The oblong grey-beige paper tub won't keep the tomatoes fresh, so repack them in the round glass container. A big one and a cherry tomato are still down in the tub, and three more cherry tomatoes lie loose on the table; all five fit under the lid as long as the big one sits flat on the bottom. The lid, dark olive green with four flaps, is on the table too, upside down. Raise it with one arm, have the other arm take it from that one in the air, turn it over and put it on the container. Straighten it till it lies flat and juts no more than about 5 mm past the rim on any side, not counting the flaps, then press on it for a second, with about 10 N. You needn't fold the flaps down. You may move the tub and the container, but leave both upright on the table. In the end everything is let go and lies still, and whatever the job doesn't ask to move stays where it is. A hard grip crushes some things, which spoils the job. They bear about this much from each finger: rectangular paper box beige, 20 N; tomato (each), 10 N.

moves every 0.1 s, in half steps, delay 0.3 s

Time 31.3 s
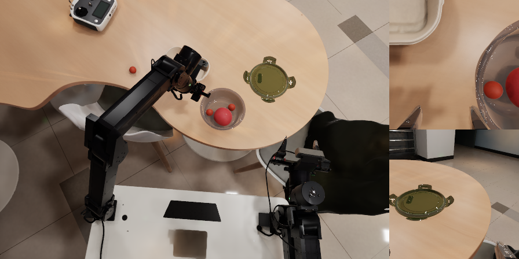C573 R585690300520512597598497480089 L499704349525594522586489450040

L379506536500480513500
L399506529500484510500
L446504513498492506500
L480504502
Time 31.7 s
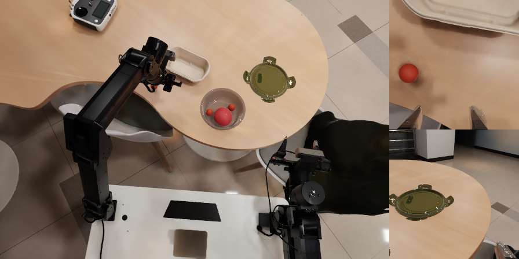C573 R585690300520512597598497480089 L472705358512596526594497467040

L498504499
hold
L498504499
L500506497
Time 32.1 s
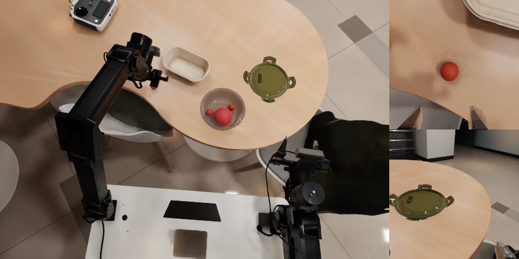C573 R585690300520512597598497480089 L462705361508596527596500473040

L500504497
hold
hold
hold
